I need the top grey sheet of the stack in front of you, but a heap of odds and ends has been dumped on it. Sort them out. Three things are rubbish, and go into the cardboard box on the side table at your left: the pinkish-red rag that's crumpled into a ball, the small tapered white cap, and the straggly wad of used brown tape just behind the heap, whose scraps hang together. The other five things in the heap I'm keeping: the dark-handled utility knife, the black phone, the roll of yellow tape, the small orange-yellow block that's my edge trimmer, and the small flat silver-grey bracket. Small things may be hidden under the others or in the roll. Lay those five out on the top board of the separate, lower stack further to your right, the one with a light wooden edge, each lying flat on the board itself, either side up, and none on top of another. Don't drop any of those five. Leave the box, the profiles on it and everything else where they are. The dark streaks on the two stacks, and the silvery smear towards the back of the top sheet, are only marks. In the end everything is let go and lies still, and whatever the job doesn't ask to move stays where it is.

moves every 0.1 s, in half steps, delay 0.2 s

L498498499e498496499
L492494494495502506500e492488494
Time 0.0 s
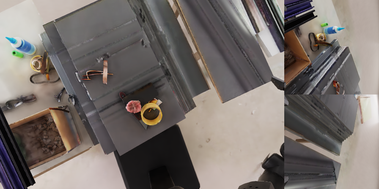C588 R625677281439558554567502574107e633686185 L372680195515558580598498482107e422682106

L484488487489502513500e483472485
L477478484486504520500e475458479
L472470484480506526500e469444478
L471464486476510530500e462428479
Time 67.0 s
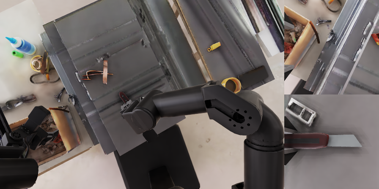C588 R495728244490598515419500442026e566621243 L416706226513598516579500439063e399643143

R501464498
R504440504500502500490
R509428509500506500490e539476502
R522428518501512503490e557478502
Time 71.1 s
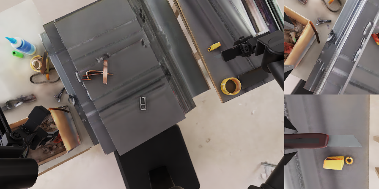C588 R627746312511598517463488592026e626648230 L416706226513598516579500439063e399643143

R503530490e486518502
R502508496
hold
hold
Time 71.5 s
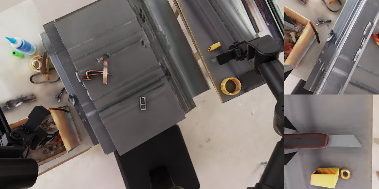C588 R627759310512598516462490592026e618656232 L416706226513598516579500439063e399643143

hold
R500504500
R500506500
R501510498
R501510498
R500510500
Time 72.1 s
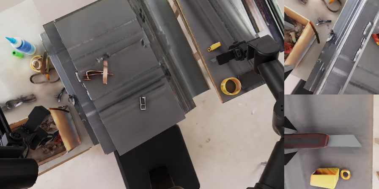C588 R627760310512598516462490592026e618656232 L416706226513598516579500439063e399643143

R500510500
R500510500
R500510500
R498510499
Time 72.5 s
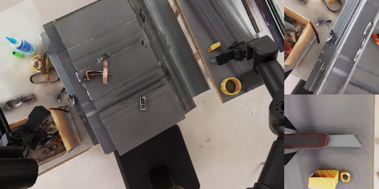C588 R627762310512598516462490592026e616658233 L416706226513598516579500439063e399643143

R498510499
R500510500
R501510498
R500500500
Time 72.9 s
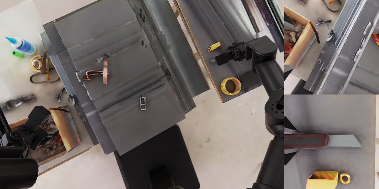C588 R627763310512598516462490592026e614660233 L416706226513598516579500439063e399643143

R500500500
hold
hold
R501502498502500501515
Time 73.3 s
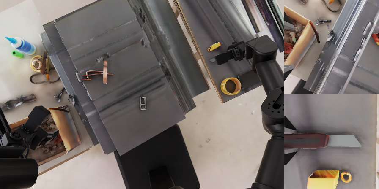C588 R627763311512598516462490592026e613661233 L416706226513598516579500439063e399643143

R501500498502500501515
R501500498500500500512
hold
hold
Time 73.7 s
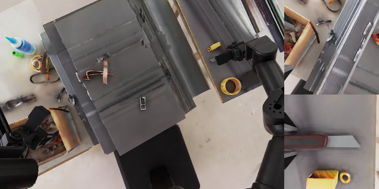C588 R627763311512598517462489592036e613661233 L416706226513598516579500439063e399643143

hold
hold
R502476501
R503452499
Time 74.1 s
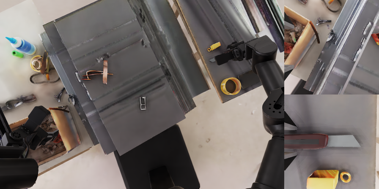C588 R627763311512598517462489592039e613661233 L416706226513598516579500439063e399643143

R496420500500498500507
R484404496499494502507
R458406490500486504505
R443416480497480505500
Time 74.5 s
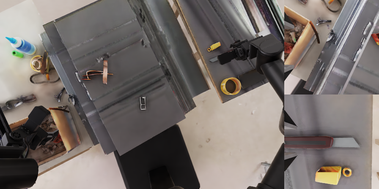C588 R627753310513598515461491592043e623651231 L416706226513598516579500439063e399643143

R429426471495476506500
R431426472497474505500
R428426473497474505500
R428426473496476504500
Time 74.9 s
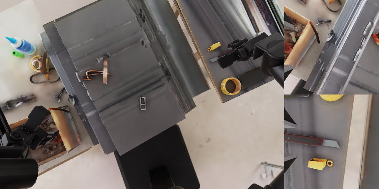C588 R615737305508599514448493585046e632641226 L416706226513598516579500439063e399643143

R428426473496474504500
R428428473496474503500
R431428472496474503500
R429428471496474503500
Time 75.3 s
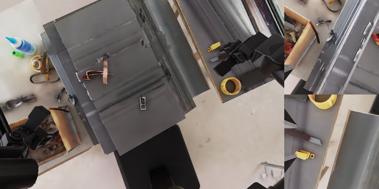C588 R601723298504599510434495575046e636636223 L416706226513598516579500439063e399643143

R460454487498486504500
R485482499
hold
hold
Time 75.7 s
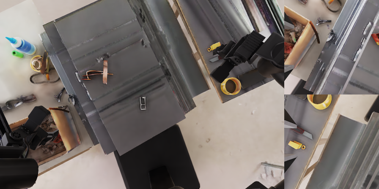C588 R591712294501600508424495565046e636633222 L416706226513598516579500439063e399643143

hold
R485500499500498500500e495500506
R445504495499488497500e478500522
R386512483497472496500e453502544
R335520464496460498500e429504561
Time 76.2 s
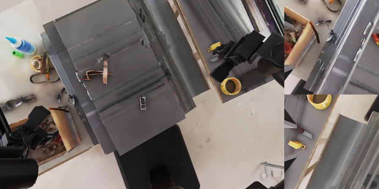C588 R591712294501600508424495565046e636633222 L416706226513598516579500439063e399643143

R306524441495454497500e411508567
R291528413493448496500e393512567
R290530388495444497500e383516560
R304528368494446499500e381518550
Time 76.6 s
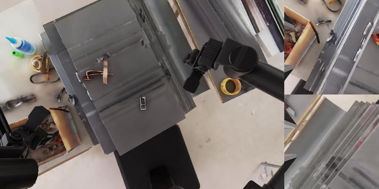C588 R556715285501600506409499542046e621634234 L416706226513598516579500439063e399643143

R328524360493450501500e386520537
R361518368493456501500e398520525
R401514390496466500500e419516513
R442508428497480501500e452510507
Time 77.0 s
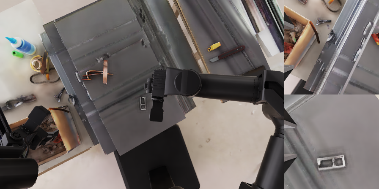C588 R522720264500600503401500511046e600637243 L416706226513598516579500439063e399643143

R478504469497492501500e481506502
R495502493
hold
hold
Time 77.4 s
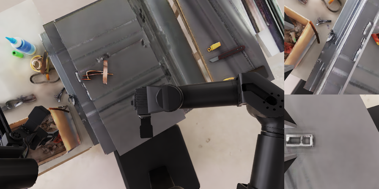C588 R509722248500600500400500495046e590639245 L416706226513598516579500439063e399643143

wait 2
R499508493
R501516489
R502526492
R503532495
R503532499
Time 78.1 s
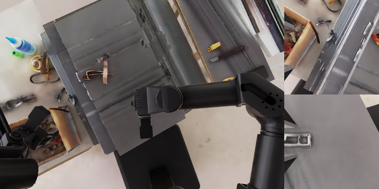C588 R508724247499600500400499495046e590640245 L416706226513598516579500439063e399643143

R503524499
R500512500501498498464
R500504500501498498464
R502502501501500498475
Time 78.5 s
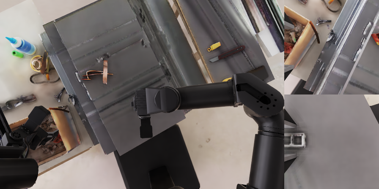C588 R509728247500600500400500495041e589643245 L416706226513598516579500439063e399643143

R502502501500500500486
R502502501502500501486
R502502501502500501486
R502476501
